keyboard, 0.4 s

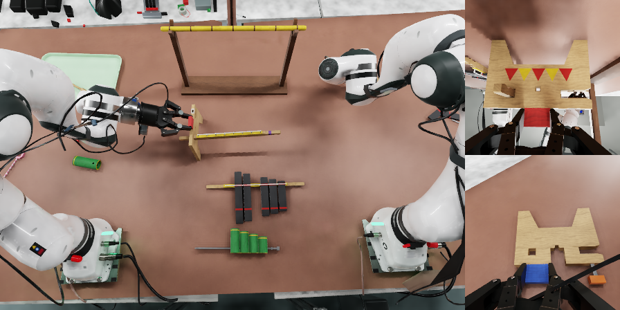R 501 1024 750, 56 71 42, 58 2 -81, 36. L -175 893 467, 92 39 -1, 2 -1 100, 40. Camera 1039, -2 93 36, 100 2 0

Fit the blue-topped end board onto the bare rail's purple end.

R> r16 x36 L> x40
